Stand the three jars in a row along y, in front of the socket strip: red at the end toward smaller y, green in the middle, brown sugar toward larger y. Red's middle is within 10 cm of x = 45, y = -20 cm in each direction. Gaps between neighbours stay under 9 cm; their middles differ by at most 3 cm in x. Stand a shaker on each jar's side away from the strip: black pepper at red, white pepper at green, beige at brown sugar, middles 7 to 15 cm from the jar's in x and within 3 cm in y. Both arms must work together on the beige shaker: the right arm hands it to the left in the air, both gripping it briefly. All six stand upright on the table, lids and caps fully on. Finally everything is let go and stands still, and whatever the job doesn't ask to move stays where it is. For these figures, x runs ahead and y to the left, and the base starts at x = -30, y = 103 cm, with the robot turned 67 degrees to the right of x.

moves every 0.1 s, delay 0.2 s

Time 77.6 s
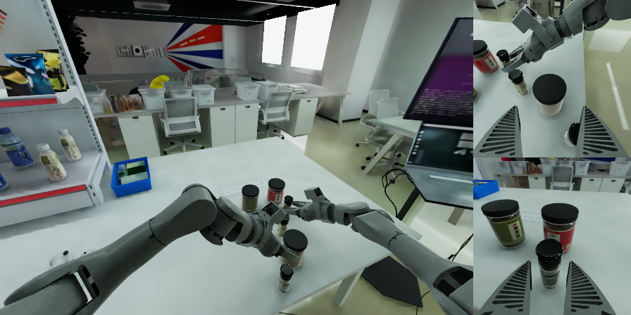C530 R564665424455555570584500554069e592593283 L542643356557574536554500416115e421584294 E500530

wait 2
R503491495 L506510505
R506481490 L512520508
R512476486 L517526509
R514476482 L519527511e514493514
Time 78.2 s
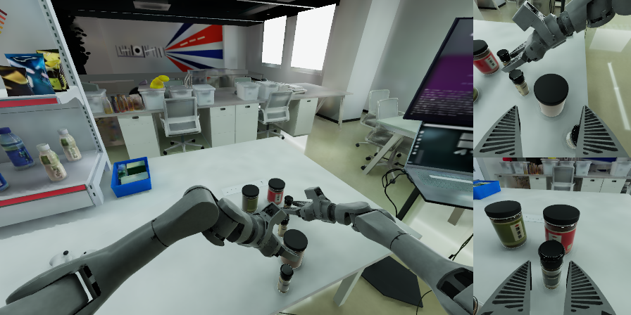C530 R563664424454555570584500555069e593593282 L543644357556574537555500416115e421583295 E500530

R512481485 L516522509e512492513
R512480484 L513518511
R513474482 L515521509
R511481486 L512517506
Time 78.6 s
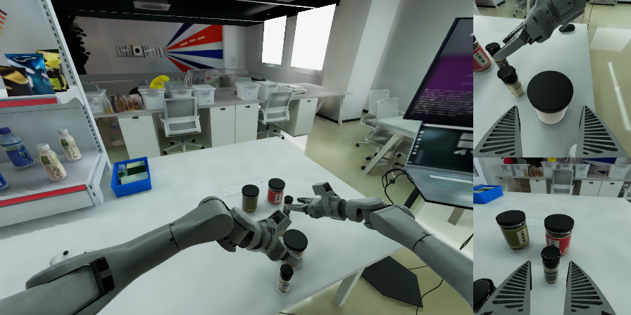C530 R567654418454555570584500555069e602592275 L549655361556574537555500416115e426582299 E500530

R509486486 L510512504
R509481487 L509512504
R507488490 L506508501
R504497495 L503503500499501500460
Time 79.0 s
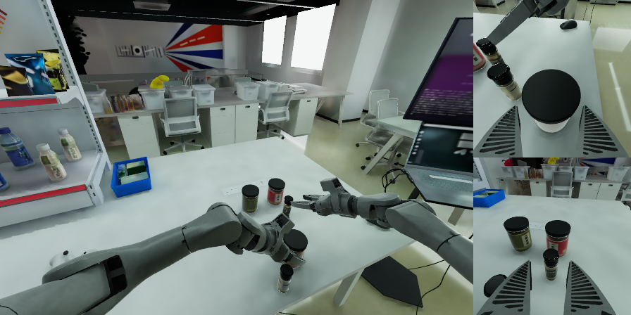C530 R571644412454555570584500555069e609589269 L554663365556574537555500416115e431582301 E500530

R502500499 L502501498499501500460
R501498500 L501500499500500500460
R501498500 L501501498500500500469
L502501497499500500469
